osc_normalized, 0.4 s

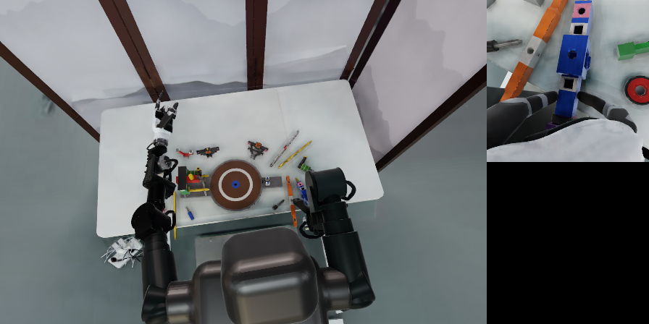R 302 -261 21, 33 48 -81, 49 -82 -29, 20, tips -30 132 183, -35 169 191, -34 130 137, -57 133 135, -75 133 133. L 678 258 292, 57 -42 71, 79 52 -32, 92, tips 55 103 187, 57 208 184, 48 129 136, 70 130 131, 89 132 128. Camera 40 19 1244, 36 -2 -93, -8 -100 -2

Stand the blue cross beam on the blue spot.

[-0.003, 0.003, 0.022, 0.000, 0.000, 0.000, 1.00, 0.000, 0.000, 0.000, 0.000, 0.000, 0.000, 0.000, 0.000, 0.000, 0.000, 0.000, 0.000, 0.000, 0.000, 0.000, 0.000, 0.000, 0.000, 0.000, 0.000, 0.000, -1.00, 0.000, 0.000, 0.000, 0.000, 0.000, 0.000, 0.000, 0.000, 0.000, 0.000, 0.000, 0.000, 0.000, 0.000, 0.000]
